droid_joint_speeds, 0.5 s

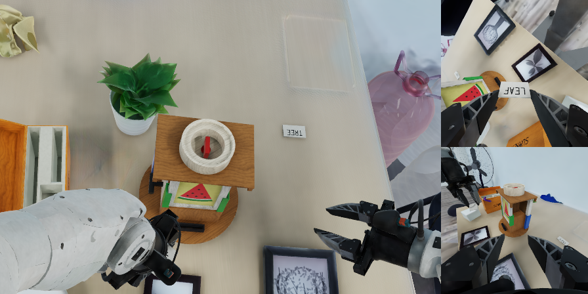R joints -138 -31 134 -128 47 26 46, 337 -218 233, 50 71 -50, 82 -57 0, 45. L joints 118 62 -107 -132 -42 -3 -20, 303 89 188, 10 -34 -94, -68 66 -31, 55. Camera 11 193 1170, 45 -21 -87, -9 -98 19

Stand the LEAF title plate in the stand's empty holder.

[0.00, 0.00, 0.00, 0.00, 0.00, 0.00, 0.00, 0.42, 0.01, 0.07, -0.08, -0.02, 0.05, 0.06, 0.02, 0.82]
